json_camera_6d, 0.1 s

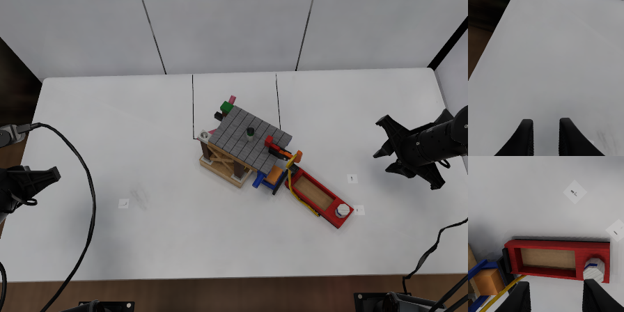R 313 8 714, -23 22 95, 64 77 -2, 32. L -369 32 599, -21 -28 94, 95 -30 12, 15. Camera 861, -2 -43 -90
{"right": {"position": [0.313, 0.008, 0.714], "rotation": [0.737, -0.601, 0.311, 0.638, 0.770, -0.023], "gripper": 0.032}, "left": {"position": [-0.369, 0.032, 0.599], "rotation": [-0.250, -0.910, -0.331, 0.946, -0.303, 0.119], "gripper": 0.015}}

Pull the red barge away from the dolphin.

{"right": {"position": [0.323, 0.042, 0.741], "rotation": [0.892, -0.229, 0.391, 0.323, 0.926, -0.194], "gripper": 0.032}, "left": {"position": [-0.369, 0.032, 0.599], "rotation": [-0.251, -0.910, -0.331, 0.946, -0.303, 0.117], "gripper": 0.015}}
